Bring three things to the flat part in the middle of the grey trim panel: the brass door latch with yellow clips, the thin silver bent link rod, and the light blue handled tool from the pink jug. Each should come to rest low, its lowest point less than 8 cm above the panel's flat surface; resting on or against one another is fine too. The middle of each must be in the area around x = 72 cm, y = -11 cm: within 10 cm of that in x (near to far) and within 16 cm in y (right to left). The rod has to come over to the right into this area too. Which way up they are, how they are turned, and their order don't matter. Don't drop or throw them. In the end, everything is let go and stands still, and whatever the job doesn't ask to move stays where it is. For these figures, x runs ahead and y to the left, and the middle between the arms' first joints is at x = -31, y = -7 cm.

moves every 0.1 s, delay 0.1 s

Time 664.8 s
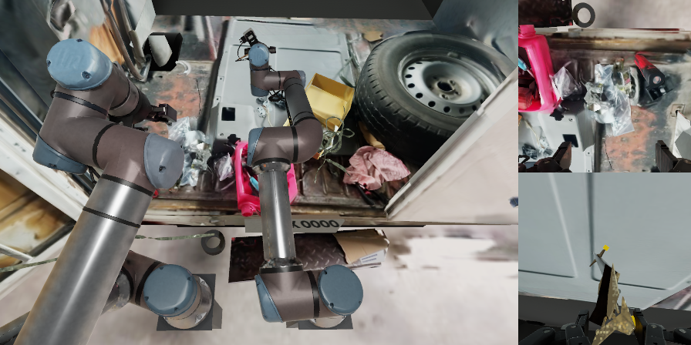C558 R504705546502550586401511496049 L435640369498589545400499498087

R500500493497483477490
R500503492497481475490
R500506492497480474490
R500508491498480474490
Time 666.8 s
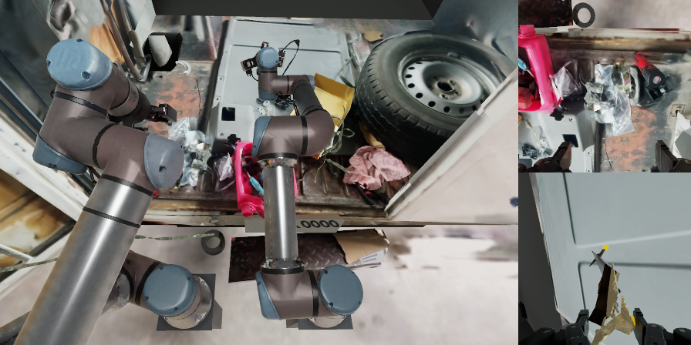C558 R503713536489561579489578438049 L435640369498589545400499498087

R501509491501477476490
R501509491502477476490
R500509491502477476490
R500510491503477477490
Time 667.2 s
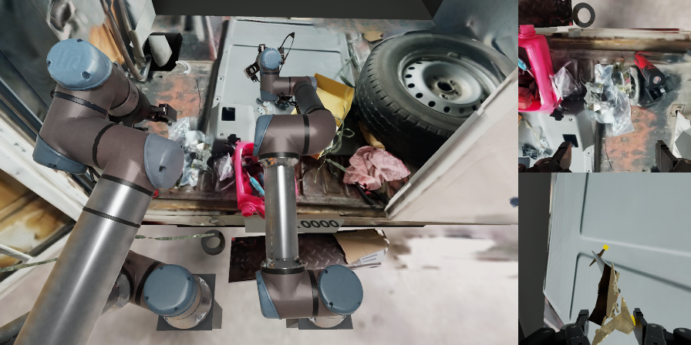C558 R504715533486563577517578439049 L435640369498589545400499498087

R500510491503476477490
R500511492504476477490
R500512492505476477490
R500513495505476478490
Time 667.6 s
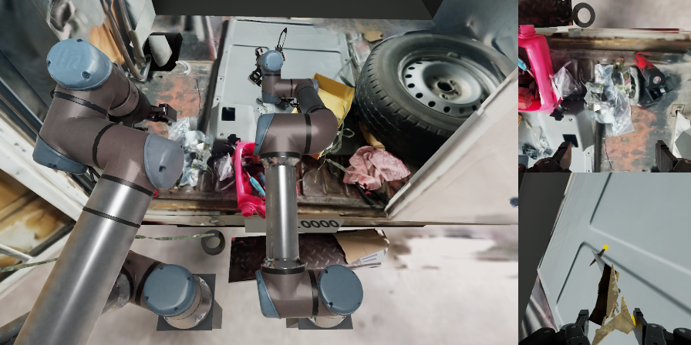C558 R503717531484564575543573447049 L435640369498589545400499498087

R500514496506476478490
R500513498506476478490
R500513499506477478490
R500515499504482483490
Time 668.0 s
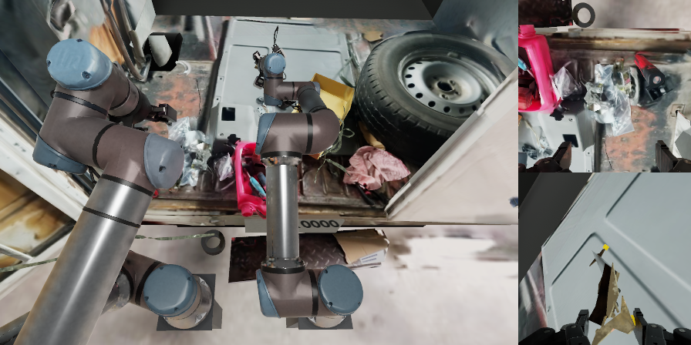C558 R503719530480563575565566462049 L435640369498589545400499498087

R500516499503488488490
R500513500501493493539
R500511500501497497539
R500508500500498499539
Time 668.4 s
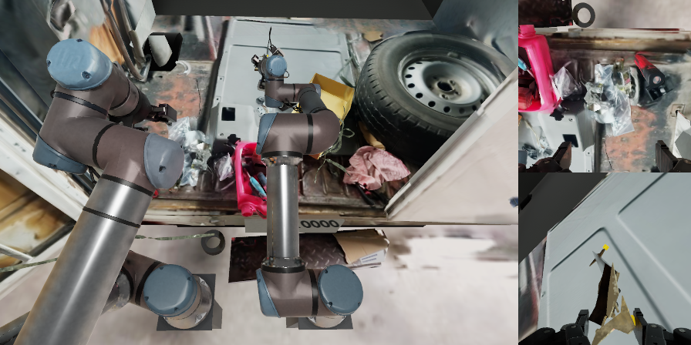C558 R503722530479564574574560470049 L435640369498589545400499498087

R500506500500499500539
R500505500500500500539
R500505500499500500522
R500505499499500500507
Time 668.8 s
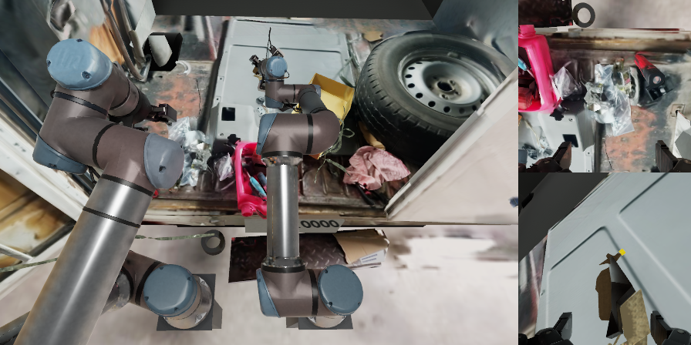C558 R503722530479563574575560471088 L435640369498589545400499498087

R500504500
R502501494
R503498488
R504496483
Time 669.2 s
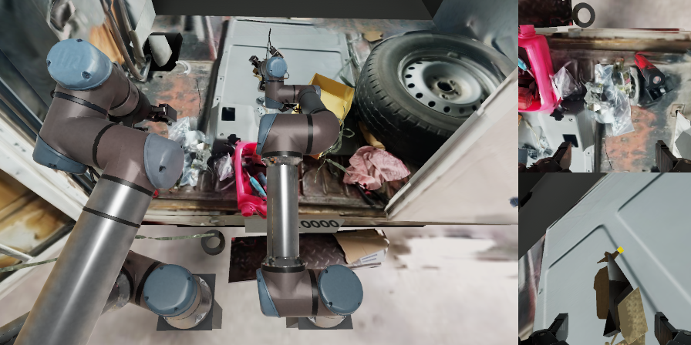C558 R503724530479564574575559470088 L435640369498589545400499498087

R505491480
R505490481
R504486483
R504482486
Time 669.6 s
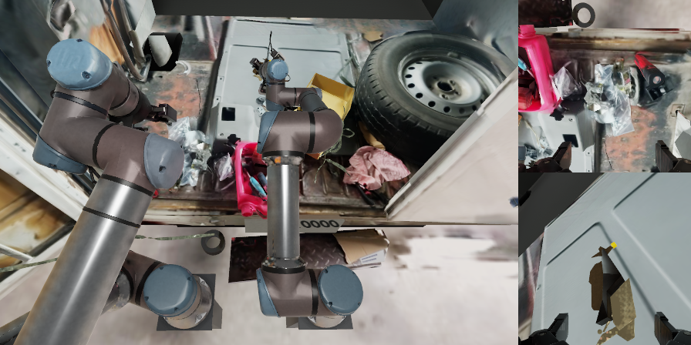C558 R505723525479564574575559470088 L435640369498589545400499498087

R503478488
R503475489
R503473490
R502477492
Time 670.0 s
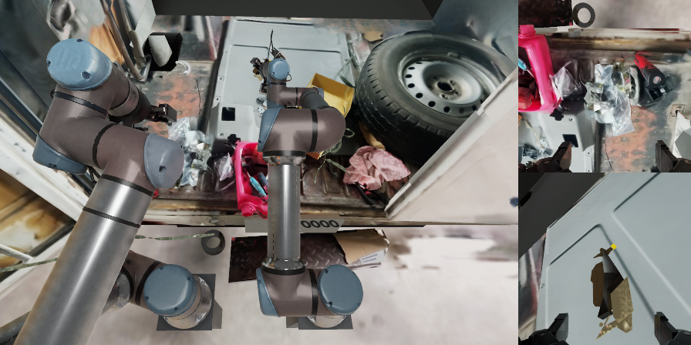C558 R505719522479564574575559470088 L435640369498589545400499498087

R502477492
R502477492
R502475492
R503474491
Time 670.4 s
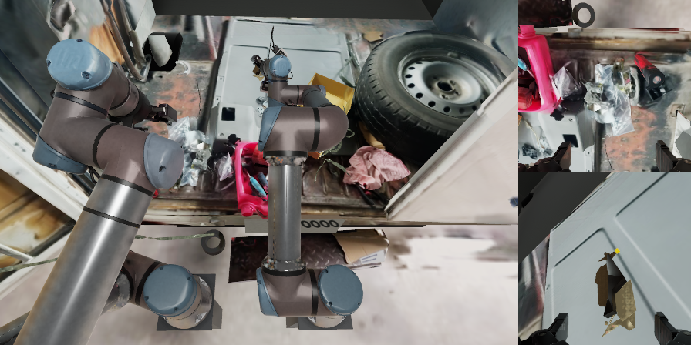C558 R506714520479564574575559470088 L435640369498589545400499498087

R503473491
R503477492
R502482494
R501488496
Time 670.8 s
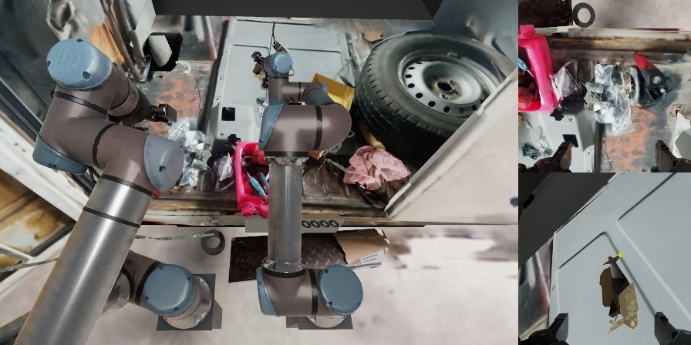C558 R506709518479564574575559470088 L435640369498589545400499498087

R500492498
R500494499
R500495499
R500497500
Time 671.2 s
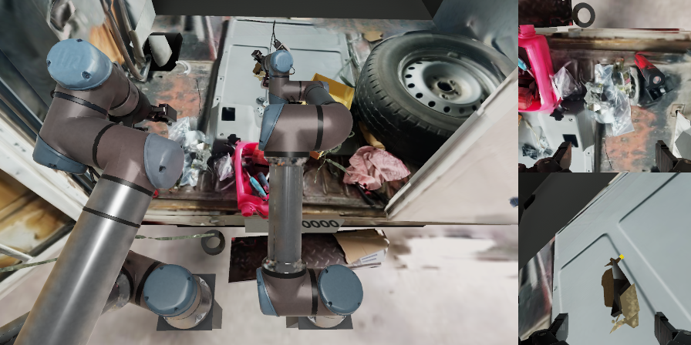C558 R506708518479564574575559470088 L435640369498589545400499498087

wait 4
R500500499
R499497495499502502500
R499493489498504504500
R498487480496507508500
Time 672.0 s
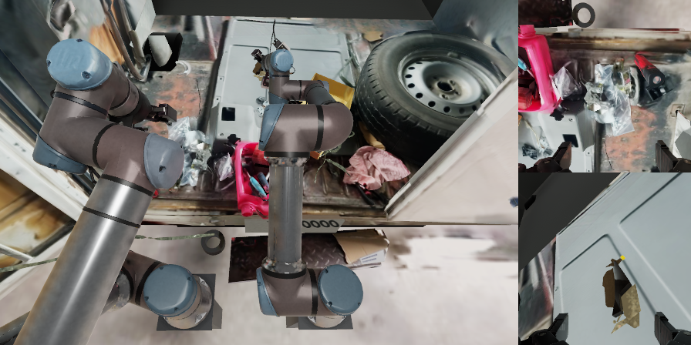C558 R507707517479564574574560470088 L435640369498589545400499498087

R497481471493509511500
R495476461491512515500
R494472451489515518500
R493469441487518520500
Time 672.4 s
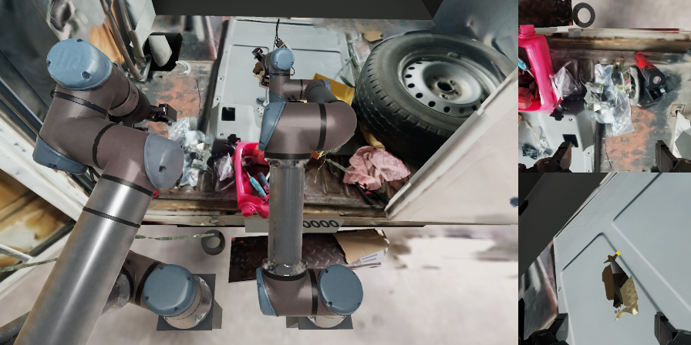C558 R506702510478566572565565460088 L435640369498589545400499498087

R493467431486520523500
R493467420484523524500
R493468411483525526500
R493470401482527527500
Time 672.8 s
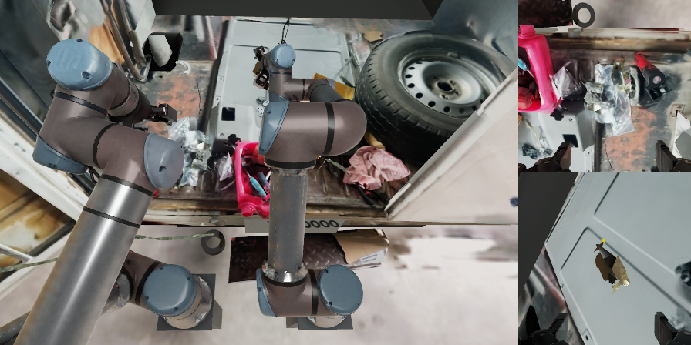C558 R505694494478570568544569443088 L435640369498589545400499498087

R494473393481529528500
R494478385480531528500
R495483379479532528500
R495489374478533528500
